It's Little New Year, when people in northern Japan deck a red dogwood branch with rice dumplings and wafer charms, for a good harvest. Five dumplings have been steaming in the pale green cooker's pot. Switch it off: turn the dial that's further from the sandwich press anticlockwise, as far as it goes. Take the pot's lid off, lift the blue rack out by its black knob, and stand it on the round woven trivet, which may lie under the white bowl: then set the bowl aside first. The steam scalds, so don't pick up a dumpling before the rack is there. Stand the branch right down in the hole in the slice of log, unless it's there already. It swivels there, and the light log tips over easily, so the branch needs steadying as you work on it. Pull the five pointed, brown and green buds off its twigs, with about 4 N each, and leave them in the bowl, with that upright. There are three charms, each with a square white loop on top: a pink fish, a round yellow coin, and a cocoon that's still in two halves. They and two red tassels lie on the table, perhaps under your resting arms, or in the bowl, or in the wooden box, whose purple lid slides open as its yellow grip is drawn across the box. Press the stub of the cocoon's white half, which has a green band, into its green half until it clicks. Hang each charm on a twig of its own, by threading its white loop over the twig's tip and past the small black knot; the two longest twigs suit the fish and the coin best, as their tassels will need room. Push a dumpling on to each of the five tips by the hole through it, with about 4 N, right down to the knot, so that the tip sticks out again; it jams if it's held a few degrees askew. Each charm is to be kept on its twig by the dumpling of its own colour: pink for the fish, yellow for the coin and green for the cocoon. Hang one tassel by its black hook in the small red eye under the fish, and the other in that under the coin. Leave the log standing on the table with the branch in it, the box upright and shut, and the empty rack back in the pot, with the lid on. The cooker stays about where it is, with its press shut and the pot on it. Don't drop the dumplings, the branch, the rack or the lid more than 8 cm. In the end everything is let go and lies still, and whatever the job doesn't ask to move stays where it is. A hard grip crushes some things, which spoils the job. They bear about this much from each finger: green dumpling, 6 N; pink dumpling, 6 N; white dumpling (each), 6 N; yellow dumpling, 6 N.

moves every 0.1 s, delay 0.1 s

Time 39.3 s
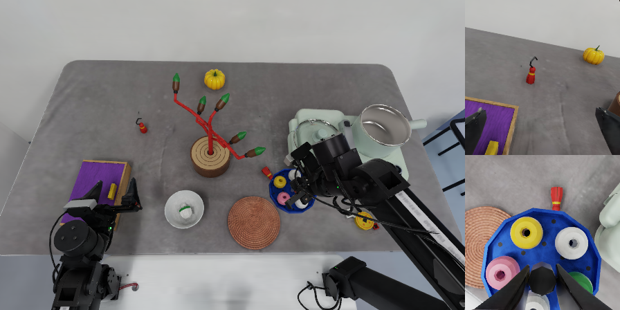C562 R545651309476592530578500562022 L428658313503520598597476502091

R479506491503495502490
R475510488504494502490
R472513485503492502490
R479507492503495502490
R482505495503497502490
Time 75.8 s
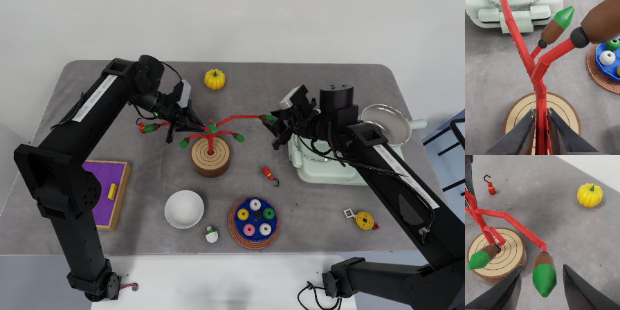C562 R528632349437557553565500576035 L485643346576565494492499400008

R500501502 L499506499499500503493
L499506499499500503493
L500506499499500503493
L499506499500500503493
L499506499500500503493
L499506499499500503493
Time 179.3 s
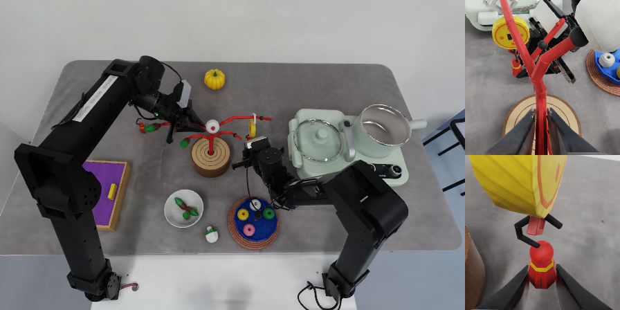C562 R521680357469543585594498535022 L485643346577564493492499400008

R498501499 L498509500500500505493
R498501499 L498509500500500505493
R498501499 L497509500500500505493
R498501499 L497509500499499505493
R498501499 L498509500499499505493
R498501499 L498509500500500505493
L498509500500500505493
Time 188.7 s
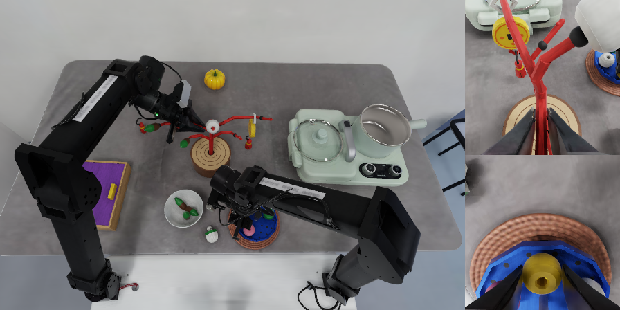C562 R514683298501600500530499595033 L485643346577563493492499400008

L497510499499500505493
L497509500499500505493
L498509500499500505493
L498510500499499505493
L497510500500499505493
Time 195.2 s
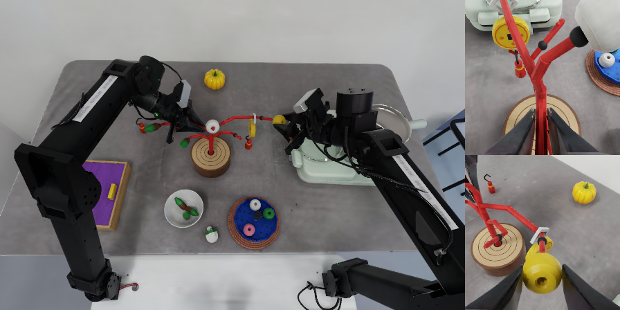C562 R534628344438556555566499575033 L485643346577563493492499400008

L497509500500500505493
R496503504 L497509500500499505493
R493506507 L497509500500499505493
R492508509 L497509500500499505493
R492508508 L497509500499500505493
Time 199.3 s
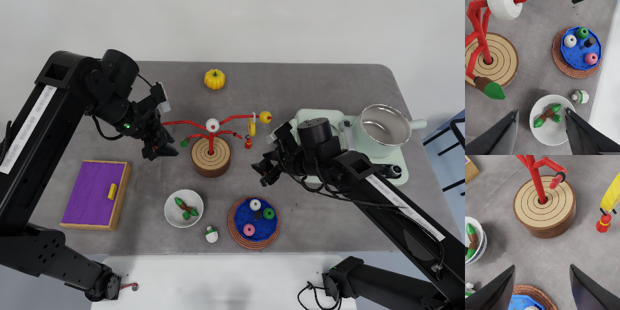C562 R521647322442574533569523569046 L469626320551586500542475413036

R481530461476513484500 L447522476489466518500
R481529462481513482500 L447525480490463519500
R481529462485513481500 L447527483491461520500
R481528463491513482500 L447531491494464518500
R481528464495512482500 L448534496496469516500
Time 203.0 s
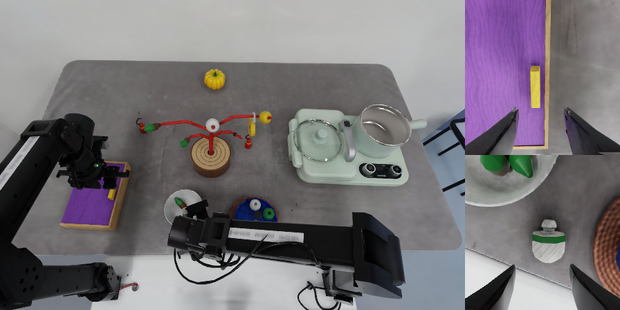C562 R492678280492598517592501539046 L419666312500600497600500498036

R508499505502501497500 L495510505503501502500
R507499505502501497500 L495509505503501502500
R507499506502501497500 L495509505
R507499506502501497500 L495505505
R508499505502501497500 L496503504
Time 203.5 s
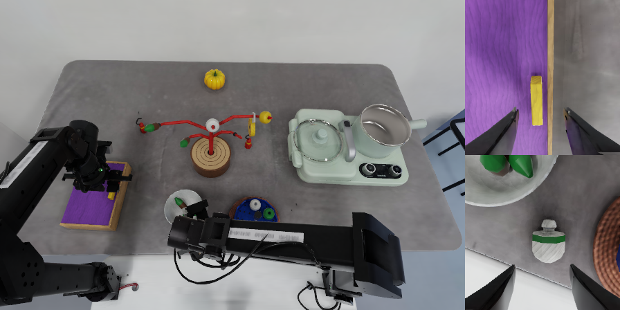C562 R492678280492598517592501539046 L419673312500600498600499497036

R507499505502501497500 L496504503
R507499506502501497500 L496505503
R508499506502501497500 L496505503
R508499505502501497500 L496503504
R507499505502501497500 L496500504
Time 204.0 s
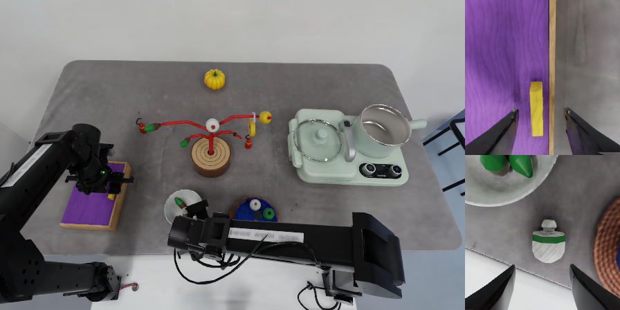C562 R492678280492598517592501539046 L419676312500600498600499497036

R507499506502501497500 L496498504
R507499505502501497500 L496498503
R507499505502501497500 L496498503
R507499506502501497500 L497498502
R508499505502501497500 L497498501
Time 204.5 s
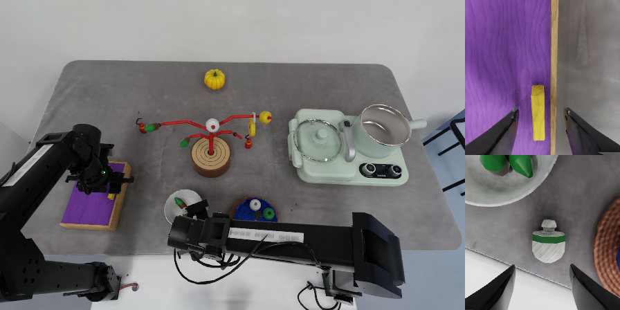C562 R492678280492598517592501539046 L419677313500600498600500497036

R507499505502501497500 L497498501
R507499506502501497500 L497497502
R507499505502501497500 L497497502
R508499505502501497500 L498497502
R508499506502501497500 L498497502
R507499506502501497500 L498497502
R507499505502501497500 L498497502
R507499505502501497500 L497497502
R507499506502501497500 L498498502
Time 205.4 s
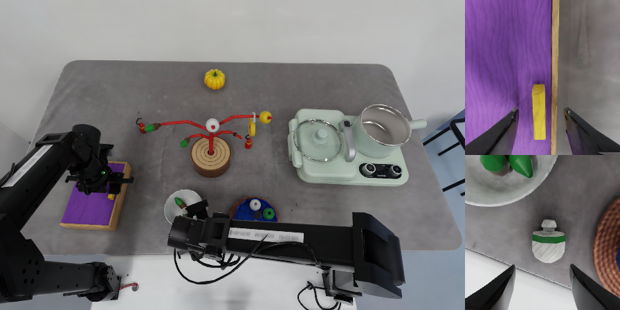C562 R492678280492598517592501539046 L419677313500600499600500497036

R507499505502501497500 L499499502
R507499505502501497500 L499499502
R508499505502501497500 L499499501
R507499506502501497500 L499499501
R507499506502501497500 L499499501
R507499505502501497500 L499499501
R507499505502501497500 L499499501
R508499506502501497500
R507499506502501497500
R507499505502501497500
R507499505502501497500 L500499501500500500492
R507499506502501497500 L500499501500500500492
R508499506502501497500 L500499500500500500484
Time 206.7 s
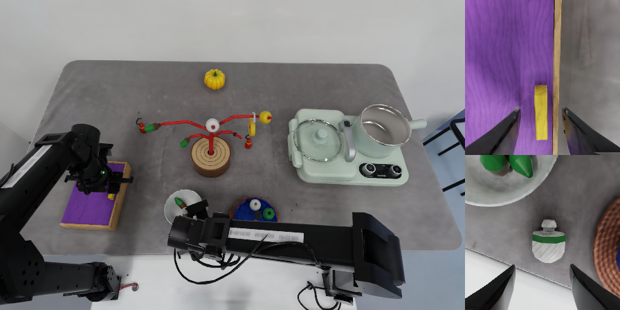C562 R492678280492598517592501539046 L418676313499600500600501497031

R507499505502501497500 L500499500500500500484
R507499505502501497500 L500500500500500500486
R507499505502501497500 L500500500500500500489
R507499506502501497500 L500499500500500500492
R508499506502501497500 L500499500500500500493
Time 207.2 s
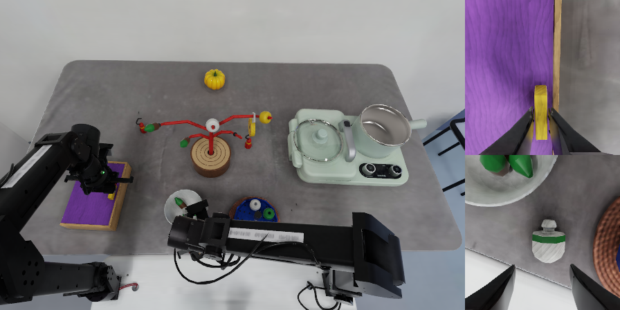C562 R492678280492598518592501539046 L418676313499600500600501497010

R506499505 L500500500500500500495
R505499504 L500500500500500500495
R505499503
R505499504
R503499503
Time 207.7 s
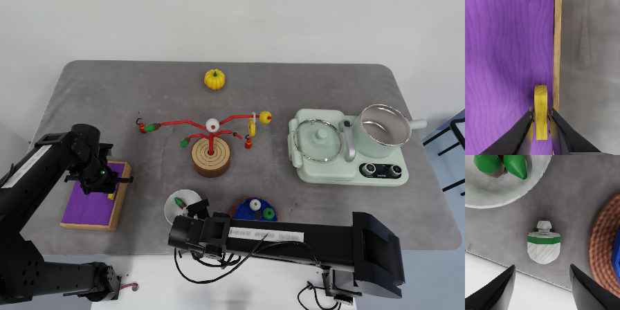C562 R493678281493598518592499538046 L418676313499600500600501497010

R503499502
R503499502
R503499502
R503499502
R503499502
R502499502
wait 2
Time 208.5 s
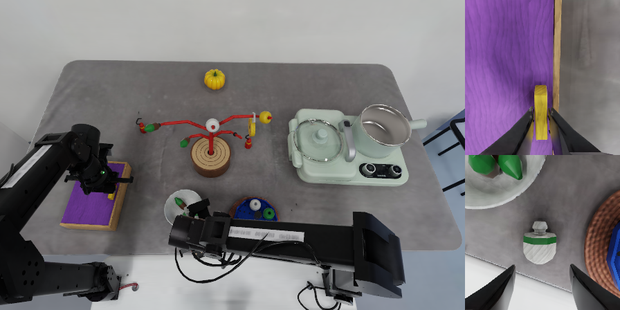C562 R494678281494598519592498538046 L418676313499600500600501497010

hold
L496503500
L491506500499499500491
L479506501
L470506501
L466506502
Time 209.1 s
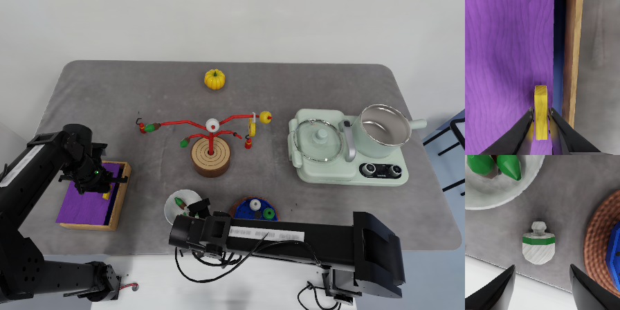C562 R494678281495598519592498538046 L413676313499600500600501497010

L465506502
L467506502
L472506501
L477506501
L487507501
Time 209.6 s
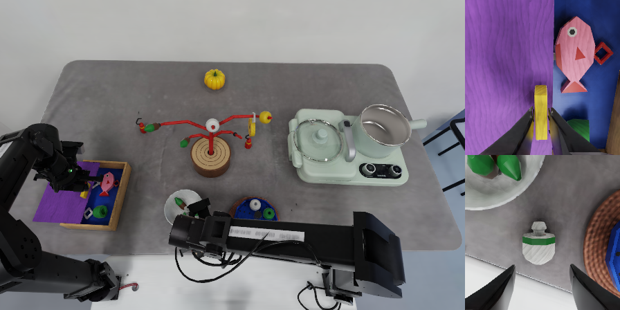C562 R494678281494598519593498538046 L397676314499600500600501497010

L490507500
L489506501
L488506501
L491507500
L492507500
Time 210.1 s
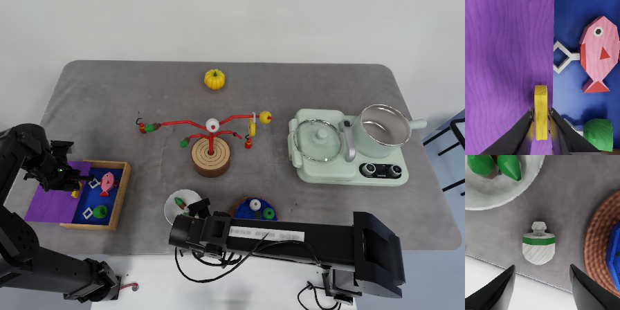C562 R494678281494598519593498538046 L392676314499600500600501497010

L492507500
L492506500
L493507500
L496507500
L498507500
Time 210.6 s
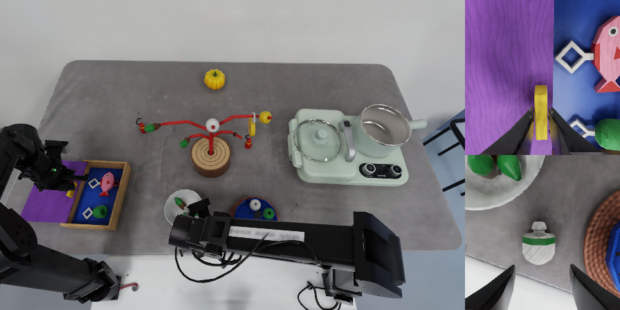C562 R494678281494598519593498538046 L389676315499600500600501497010

L500507500
L500507500
L500507500
L500507500
L500507500
L500507500
L500507500499500499538
L500507500499500499538
L501505499499500499528
L501502499500500499508
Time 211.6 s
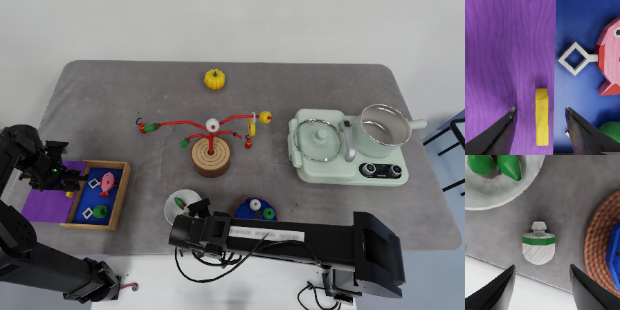C562 R494678281494598519593498538046 L388678315499600500600501497042

L501502499
hold
hold
L502487499
L502473498
L506473491497486496500
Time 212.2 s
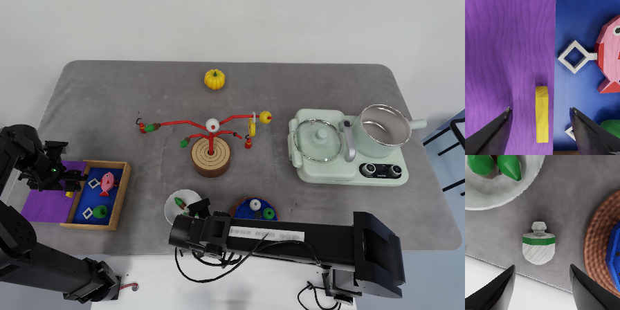C562 R494678281494598519593498538046 L388676314499600499600501497046

L510483483494472492500
L514495479490461490500
L515499482488457490500
L515503487487456491500
L514504490485456493500
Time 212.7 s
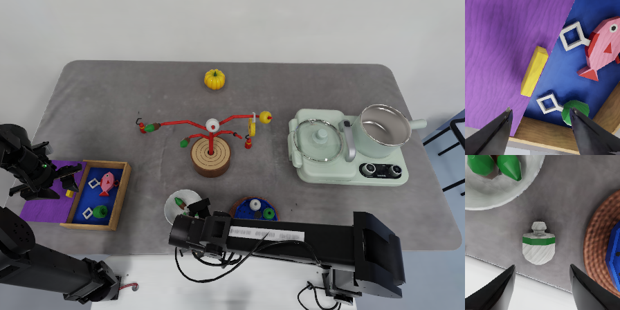C562 R494678281494598519593498538046 L391670309511599491593493537046

L514505492484456494500
L514505493482456495500
L514505493480457496500
L515506493479457496500
L518509492477458497500
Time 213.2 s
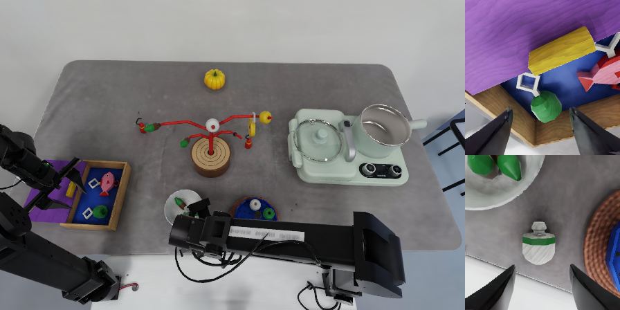C562 R494678281494598519593498538046 L397674305532593479544505590046

L520511492476459498500
L515507493483474499500
L507501496491488500500
L503499497496497500500
L502499496
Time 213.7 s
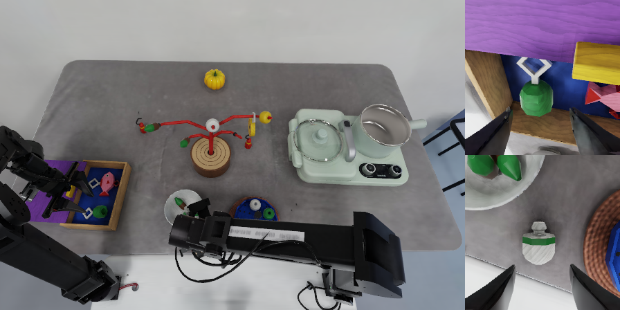C562 R494678281494598519593498538046 L402678303543587476504525597046

L502499497
L502499496
L502499496
L502499497
R497509502 L506504495497501506500
R495517504501501501500 L509508494497502511500
R496516503 L506506495498502511500
R498513502 L502508495498500509500
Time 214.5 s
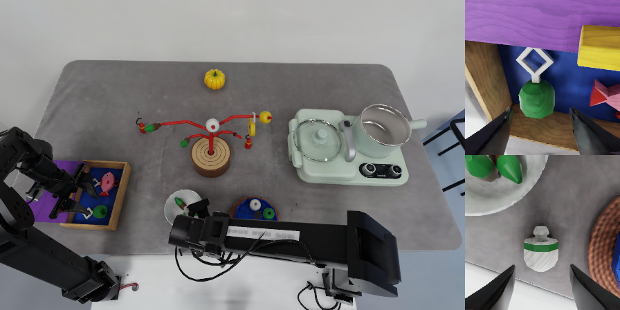C562 R493680282494598520593498537046 L404680302539588474505526596046

R498512503 L502510494498500507500
R499513503 L503510494498500506500
R499510502 L502506495498500505500
R499508501 L501505495498500504500
R499509501 L500506495498500502500
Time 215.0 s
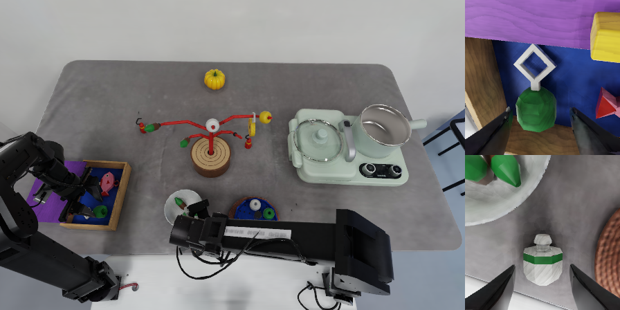C562 R492685283493598520593499537046 L406684301530592474503527596046

R500510501 L501507495
R500510501 L501507495
R500509501 L501506495
R500506501 L500504496
R500504500 L500501496
